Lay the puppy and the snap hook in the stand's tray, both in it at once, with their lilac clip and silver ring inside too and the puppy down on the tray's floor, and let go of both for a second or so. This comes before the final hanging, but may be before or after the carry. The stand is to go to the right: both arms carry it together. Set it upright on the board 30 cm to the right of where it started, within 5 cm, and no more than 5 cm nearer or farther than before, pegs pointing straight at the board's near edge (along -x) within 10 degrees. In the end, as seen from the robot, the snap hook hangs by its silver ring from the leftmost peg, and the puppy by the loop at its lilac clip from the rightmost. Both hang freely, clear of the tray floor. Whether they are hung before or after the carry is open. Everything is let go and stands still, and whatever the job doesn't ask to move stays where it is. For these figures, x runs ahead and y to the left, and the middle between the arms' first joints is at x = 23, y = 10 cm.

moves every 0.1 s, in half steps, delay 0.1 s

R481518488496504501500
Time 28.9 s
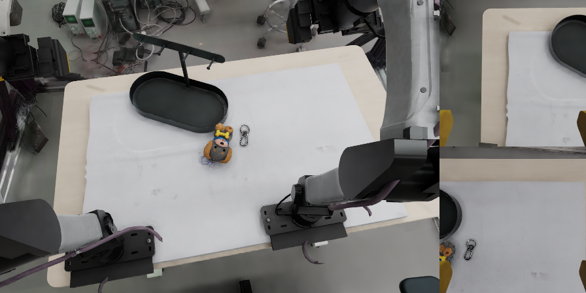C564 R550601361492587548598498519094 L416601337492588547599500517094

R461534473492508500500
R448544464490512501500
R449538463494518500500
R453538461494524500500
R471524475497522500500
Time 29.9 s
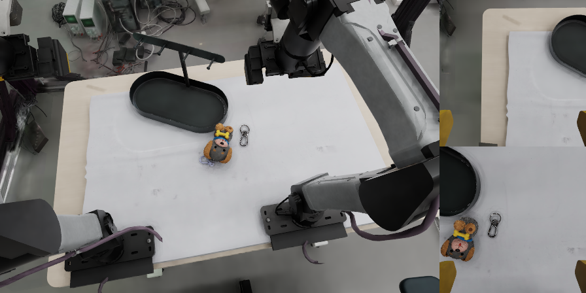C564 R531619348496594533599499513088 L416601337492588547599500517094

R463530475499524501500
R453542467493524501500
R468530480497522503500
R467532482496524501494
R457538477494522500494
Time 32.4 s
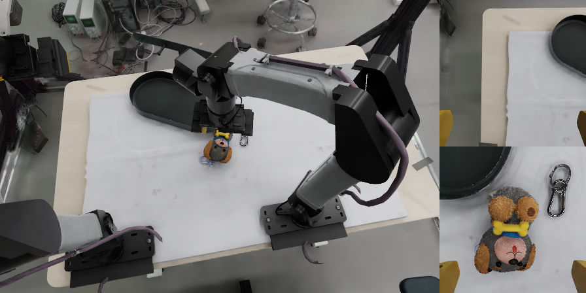C564 R503654336504599512599498490082 L416601337492588547599500517094

R503506506
R503504506
R503504503
hold
hold
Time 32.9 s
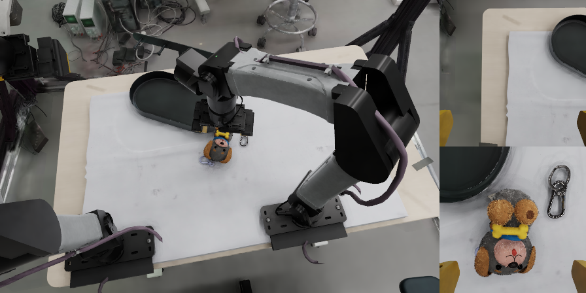C564 R504655337503599512599498488082 L416601337492588547599500517094

hold
hold
hold
R493524501
R487546504500502500500
R493542501
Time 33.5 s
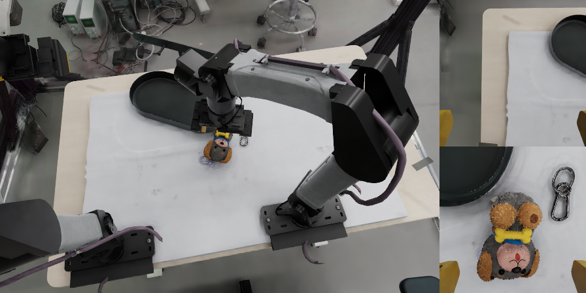C564 R503657338502599513599500487082 L416601337492588547599500517094

R499540499
R496534501
R499536501
R501530499
R501524499
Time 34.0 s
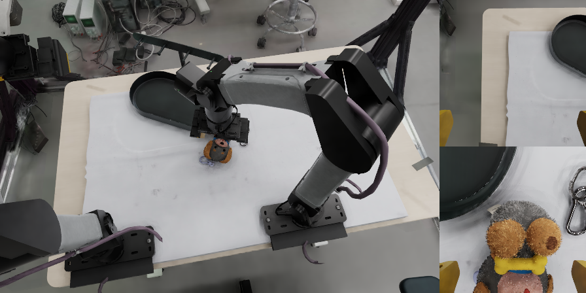C564 R502666338503599512599499486082 L416601337492588547599500517094

R501520501
R501518501
R501518501
R501516501
R501516501
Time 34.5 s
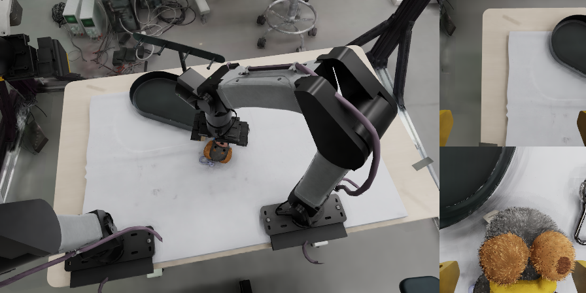C564 R502670338503599512599499485082 L416601337492588547599500517094

R503512500
R503508500
hold
R500500500499498499495
R500500500499496499495
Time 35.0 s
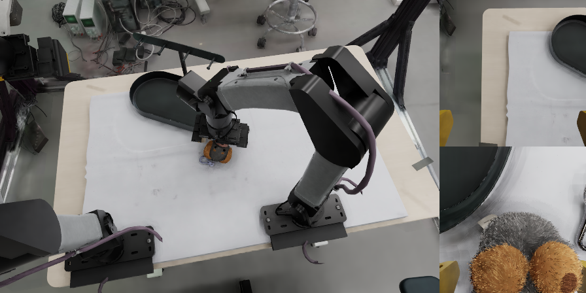C564 R502672339503599512599498485081 L416601337492588547599500517094

R500500500500496500490
R499498501500498500490
R499498501500498500490
R499498501500498500490
R499498501500498500490
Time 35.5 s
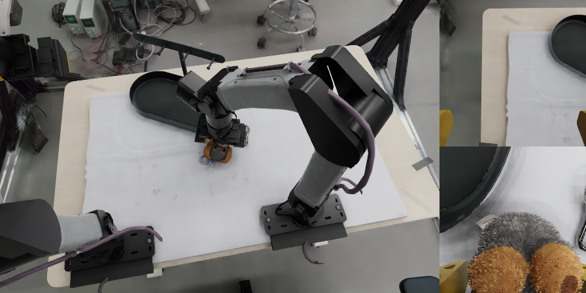C564 R502672338504599512599498485064 L416601337492588547599500517094

R499498501500498500490
R499498501500500500490
R499498501500500500490
R499498501500500500490
R499498501501500501490
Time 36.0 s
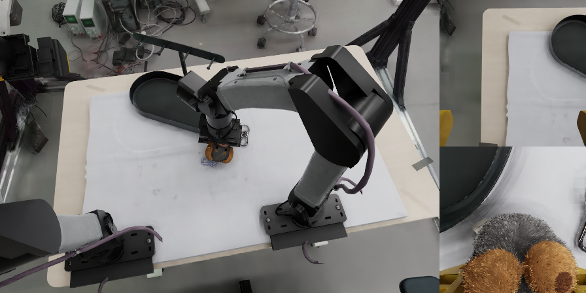C564 R502672339504599512599498486046 L416601337492588547599500517094

R497498503501500501490
R499498501500500500490
R499498501500500500492
R499498501501500501495
R497498503501500501495
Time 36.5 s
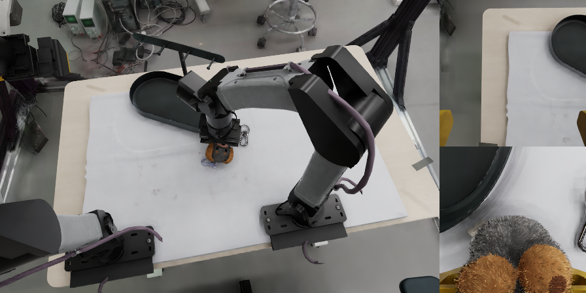C564 R502672339504599512599498486038 L416601337492588547599500517094

R499498501500500500505
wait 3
R506474495
R512450486
R527438488503490503500
R534432496508480509500
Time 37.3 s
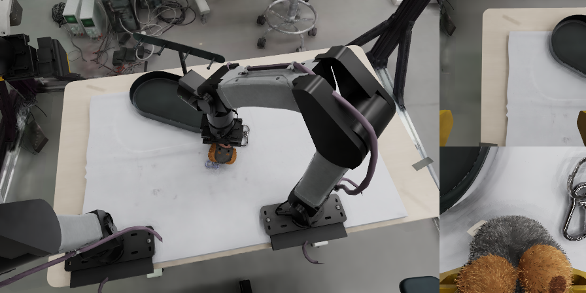C564 R505669337506599509599495486038 L416601337492588547599500517094

R554454502507466507500
R571480500503454503500
R587502491499444499500
R587508485497438497500
R583506483497434497500
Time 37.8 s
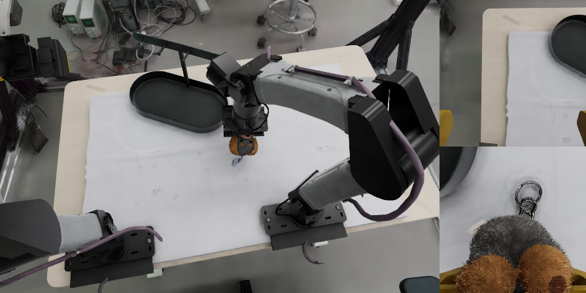C564 R517661339500599513600500504038 L416601337492588547599500517094

R580506486499432499500
R578508485497430500500
R577508483497430500500
R574510483497428500500
R571510483497426500500
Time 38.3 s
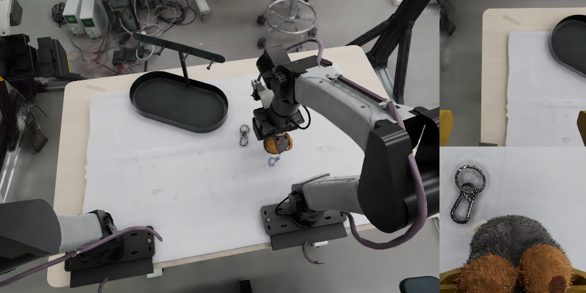C564 R536661339496599512593499536038 L416601337492588547599500517094

R571510483499426501500
R570510484500426503500
R567508484500424503500
R564508484500424503500
R564508490498424504500
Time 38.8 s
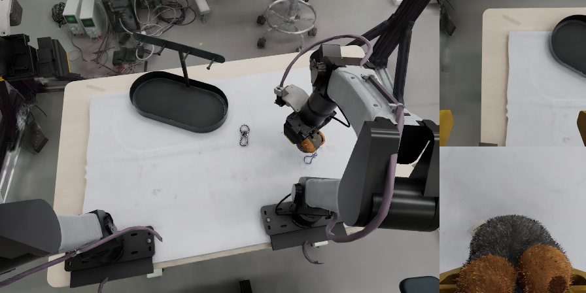C564 R554661338493599509576500565038 L416601337492588547599500517094

R565504500501426504500
R568498505504426504500
R568498505507426505500
R564500504507428505500
R561500504504428504500
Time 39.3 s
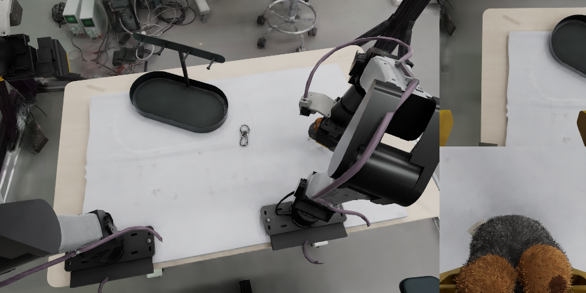C564 R570663338489599503547503588038 L416601337492588547599500517094

R524508505504432504500
R493516507506438503500
R459520511504454502500
R437526512501470504500
R422532507497484506500
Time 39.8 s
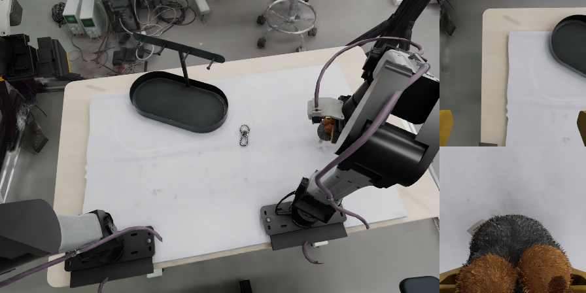C564 R574664340487599501513501599038 L416601337492588547599500517094

R421532505497496506500
R421530505497506506500
R425526501497512506500
R444520495494514505500
R451518488494516505500
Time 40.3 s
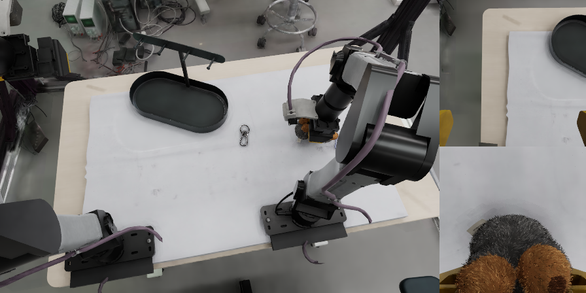C564 R561668344488599500506500600038 L416601337492588547599500517094

R454518485497516506500
R451518483497516506500
R461512484497514506500
R465506486498512504500
R468506486500510503500
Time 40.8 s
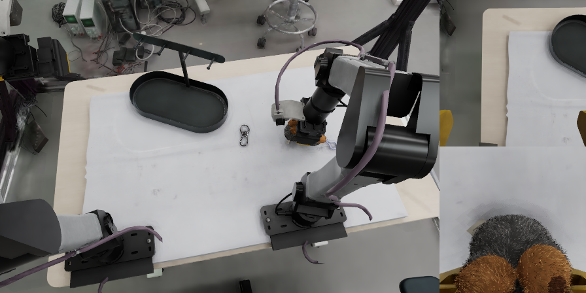C564 R555670343488599499512502599038 L416601337492588547599500517094

R467508485500510503500
R469508485500510503500
R472508485498510504500
R472508485498510504500
R478506488500508503500
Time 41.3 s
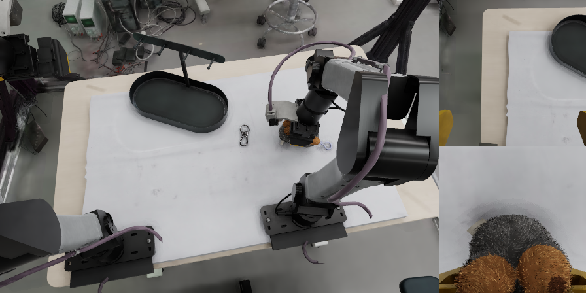C564 R551671343488599500516502599038 L416601337492588547599500517094

R482506487500506503500
R486504488
R488504487
R488504487
R488504487
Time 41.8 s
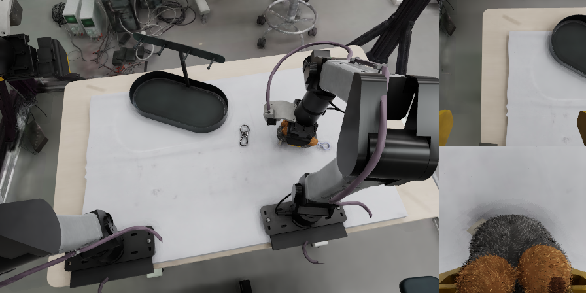C564 R550671342488599500518502598038 L416601337492588547599500517094

R490504490
R492502494
R494502497
hold
hold
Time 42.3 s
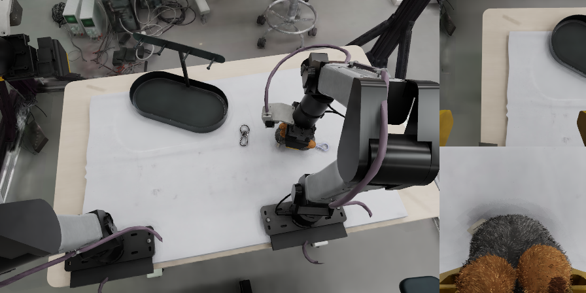C564 R549672341487599500519502598038 L416601337492588547599500517094

hold
hold
hold
R500500500500498500528
R500500500500498500528
R500500500500498500515
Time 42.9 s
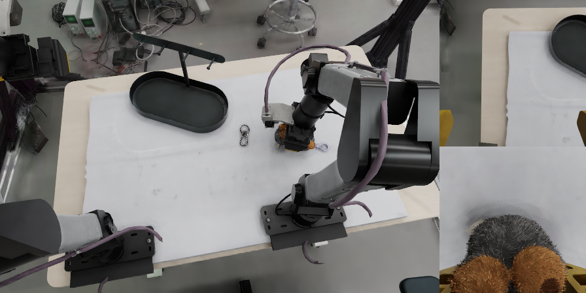C564 R549672341486599500519502598057 L416601337492588547599500517094

hold
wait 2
R506472500
R510444499
R508416509506506500500
R505400526513514502500
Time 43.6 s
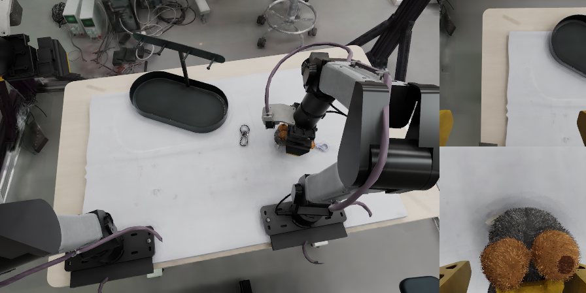C564 R549668338486599496518506598064 L416601337492588547599500517094

R492422524514530503500
R481450520514544506500
R471472513510552507500
R464482511507556510500
R463492507505560509495
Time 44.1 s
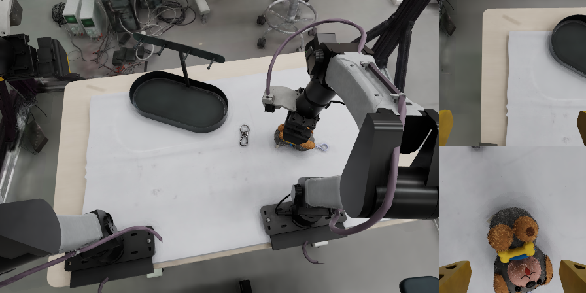C564 R546656341485599508534498594064 L416601337492588547599500517094

R463500501504562510495
R466502499501564510494
R469500502503564509500
R473500503503564509500
R476502503503566506500
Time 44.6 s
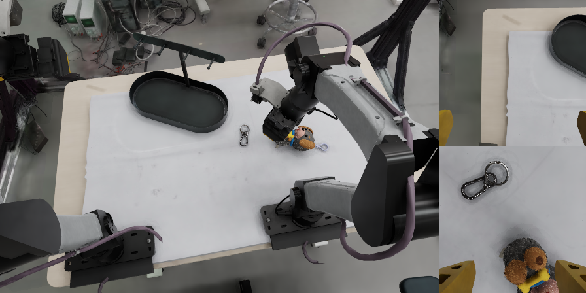C564 R536655342482597519561496579058 L416601337492588547599500517094

R477502505503566506500
R477502505504568504500
R480502505504568504495
R481502506504570504495
R483502511507570505494
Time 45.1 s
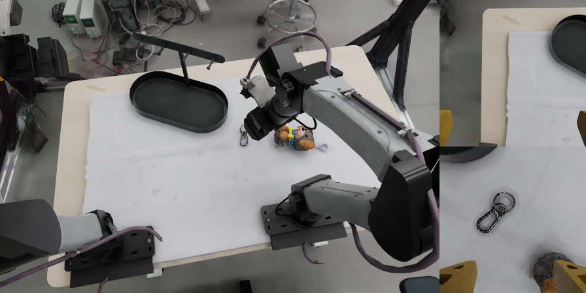C564 R527655342484595527583498556054 L416601337492588547599500517094

R484502512508570503500
R487510515508570503495
R487518518508570503500
R493530522510564502500
R500536524510556499500
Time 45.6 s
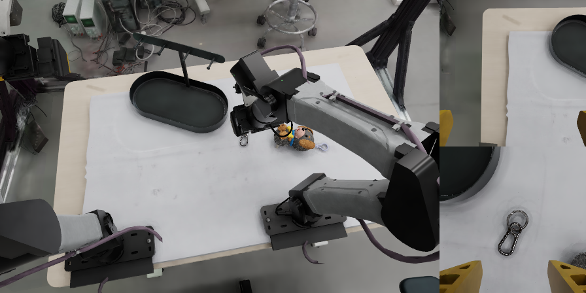C564 R519656343489593536597501526047 L416601337492588547599500517094

R508536523510548496500
R513524518507536496500
R516520515509528495500
R515518516509522495500
R514522515506518492500
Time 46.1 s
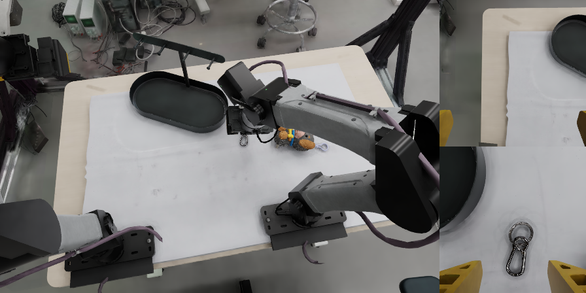C564 R518662346495591541600502506047 L416601337492588547599500517094

R515522513506514492500
R514520515506514492500
R514520515506514492500
R514518512505512493500
R514512509505510493500
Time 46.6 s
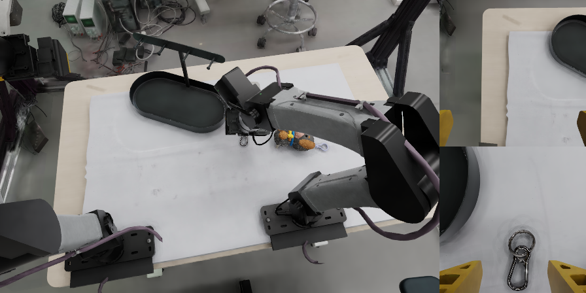C564 R517665347498590543600502501047 L416601337492588547599500517094

R515506508505508493500
R514504509503508492500
R515504508503508492500
R512504508503508492500
R510500507503506494500
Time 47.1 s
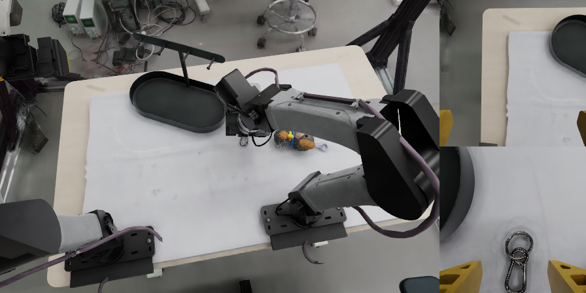C564 R518666348500590544600501499047 L416601337492588547599500517094

R507500505
R504498504
hold
hold
hold
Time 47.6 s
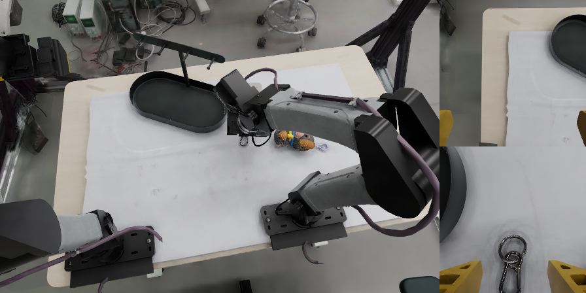C564 R519667348503589545600498497047 L416601337492588547599500517094

hold
R497510506
R497518508
R500524508
R506526503
R509528497
R509526497
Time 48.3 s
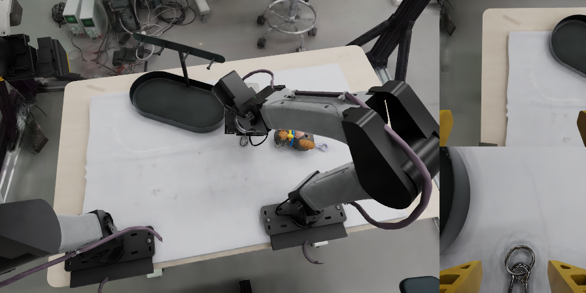C564 R518669350502589546600500497047 L416601337492588547599500517094

R507526496
R507524496
R509520495
R509514495
R507510496
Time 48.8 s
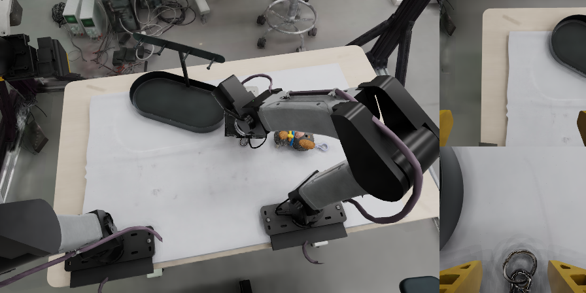C564 R518673350502589546600499497047 L416601337492588547599500517094

R507508496
R507508496
R504508496
R500504497
hold
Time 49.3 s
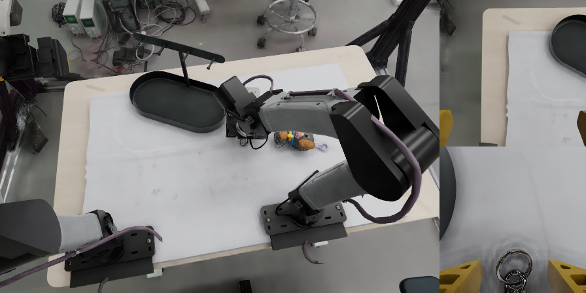C564 R519673350503589545600498497047 L416601337492588547599500517094

hold
hold
R501506499
R501510499
R500514497
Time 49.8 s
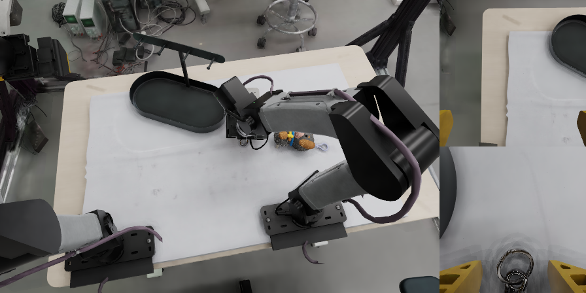C564 R519674350502589545600499498047 L416601337492588547599500517094

R500512497
R501512499
R500510500
R500512500
R502514496
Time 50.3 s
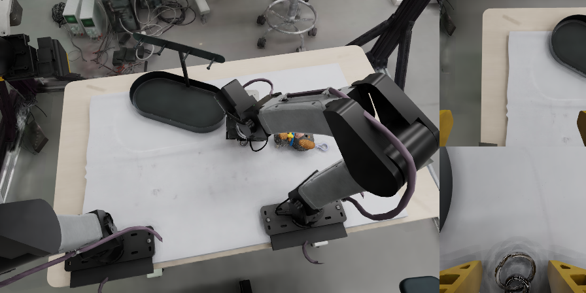C564 R519676350501589546600500498047 L416601337492588547599500517094

R503518494
R500500500500500500500
R500500500
hold
hold
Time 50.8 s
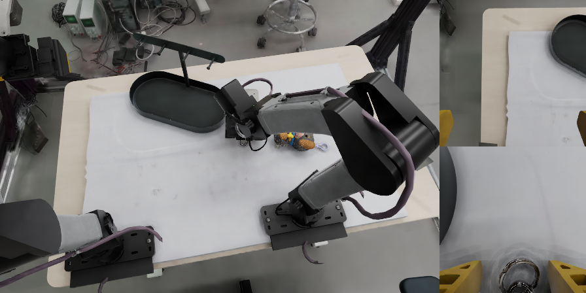C564 R518676351501588547600500498047 L416601337492588547599500517094

R501502499
R500504500
R500504500500500500467
R500504500500500500467
R500504497500500500484
R499500496500500500489
R500500494499500499489
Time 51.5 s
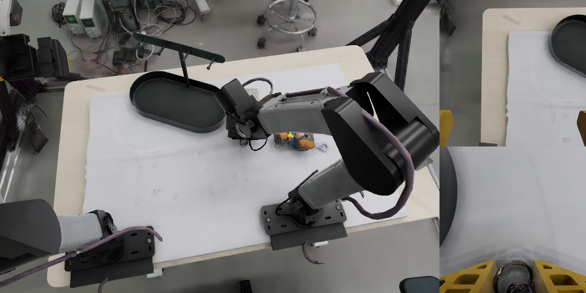C564 R518676352501588548600500498026 L416601337492588547599500517094

R500500494499500499489
R499500496
R499500496
R499500496
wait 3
R496474493
R491448487
R478408488505502506490
R460370501515504513490
R434356514524506514490
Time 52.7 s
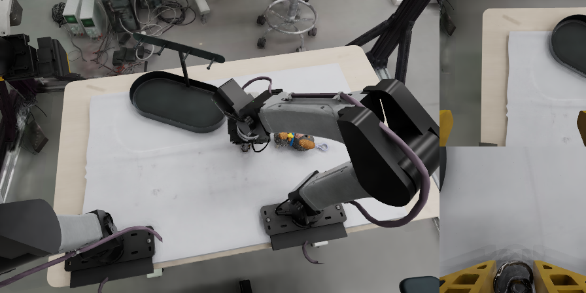C564 R520670345506592539600494500026 L416601337492588547599500517094

R420364520528510512490
R411400528529514511490
R412434535529518508490
R419458534528520504490
R421464535530520503490
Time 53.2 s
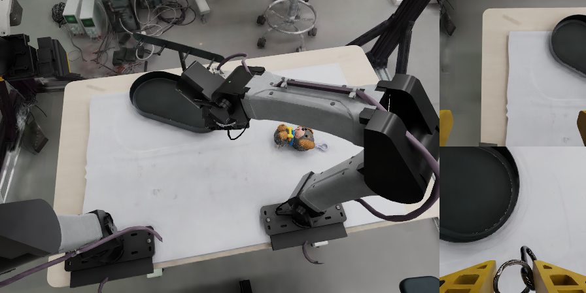C564 R504652346504587549600496499026 L416601337492588547599500517094

R418464541531520504490
R416464542532518505490
R416466542531518504490
R415466538531518504490
R414466539532516505490
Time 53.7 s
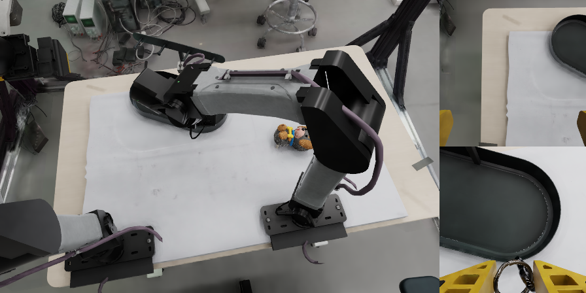C564 R487650350510580559599493492026 L416601337492588547599500517094

R412466538532516505490
R415466538532516505490
R414466536531516507490
R414466536531514507490
R411466536532514505490
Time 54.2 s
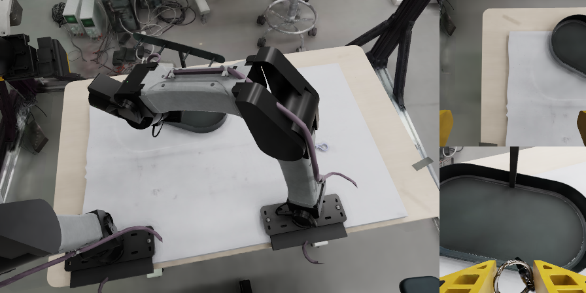C564 R470648355516571568599492485026 L416601337492588547599500517094

R411468536532514505490
R438474527527510508490
R449478531525508509490
R456478535521508508490
R453482538520508506490
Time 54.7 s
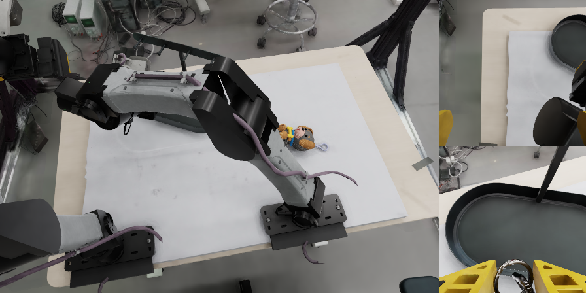C564 R456646360519563575598494480026 L416601337492588547599500517094

R459490532517506503490
R472490526514504503490
R479488525513504505490
R483488526513504505490
R482490528510504505490
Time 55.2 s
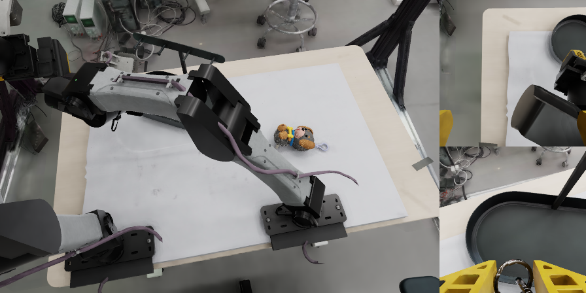C564 R450646363520560577598496478026 L416601337492588547599500517094

R485494528510502502490
R488494528510502502490
R490494531508502500490
R492492532510504502490
R496490528508504500490
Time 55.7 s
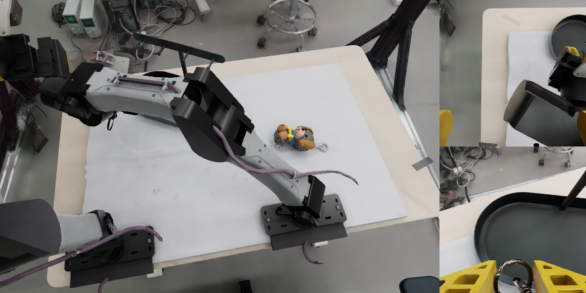C564 R447647365519560578598497478026 L416601337492588547599500517094

R499490523508502500490
R499488520508502500490
R502488520508502500490
R502488520508502500490
R499490517507502502490
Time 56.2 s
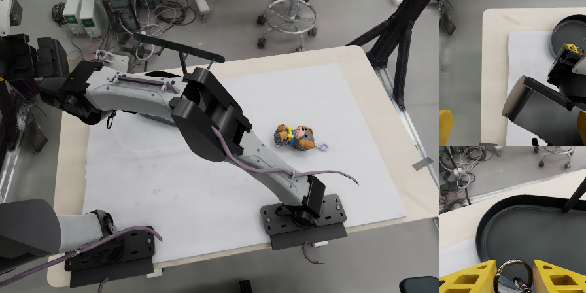C564 R447647366520559578597497478026 L416601337492588547599500517094

R500492511
R497496506
hold
hold
hold
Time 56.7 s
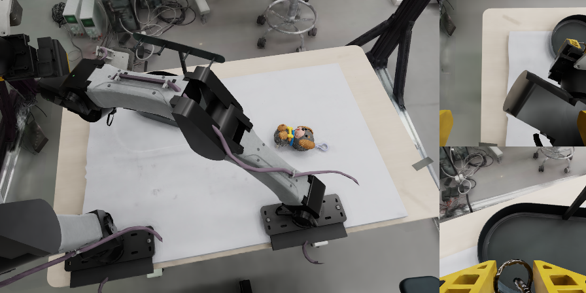C564 R447646368520557580597498477026 L416601337492588547599500517094

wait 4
R507522510
R512546522501500499490
R529572528500500492490
R538576530500500489490
R537562525498498489490
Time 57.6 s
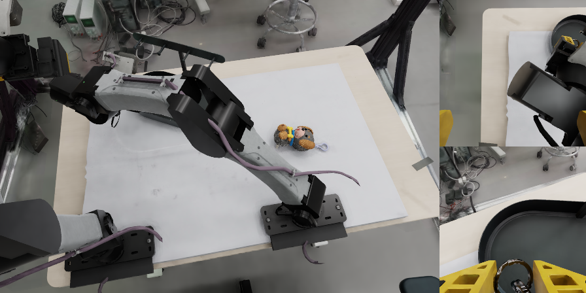C564 R447655373518556581597503476026 L416601337492588547599500517094

R536548521495498488490
R530540521490498493490
R530542521485496495490
R528546518477496499490
R525548512472496499490
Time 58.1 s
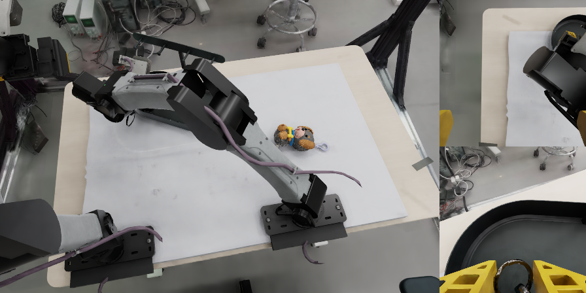C564 R452663380520556581597500475025 L416601337492588547599500517094

R516546499473494500490
R510544493474494502490
R510542493477494499490
R512540495477494499490
R512536495482496498490
